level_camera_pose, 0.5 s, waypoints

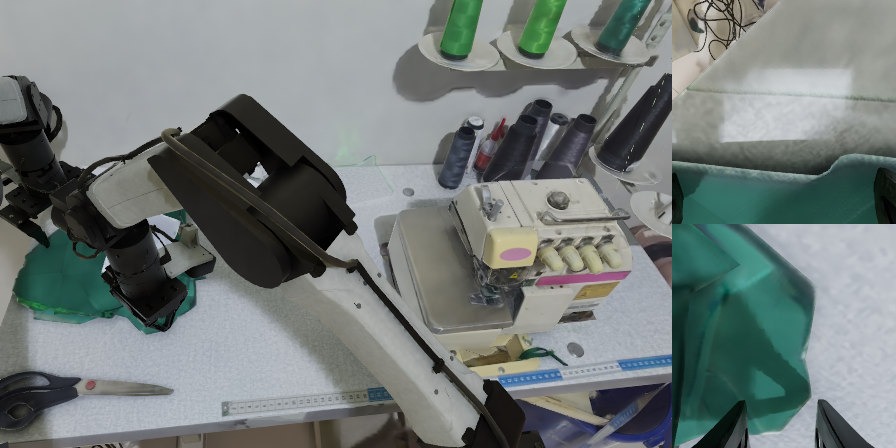R -210 630 355, 1 100 -2, 78 -2 -63, 34. L -403 635 527, 0 100 0, 52 0 86, 93. Camera 654, 6 75 66, 100 -8 0
R447658339501600498578498437034 L399659382500600500552500586093

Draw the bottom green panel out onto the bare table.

R448656339501600499578499437034 L400665380500600498551501586093
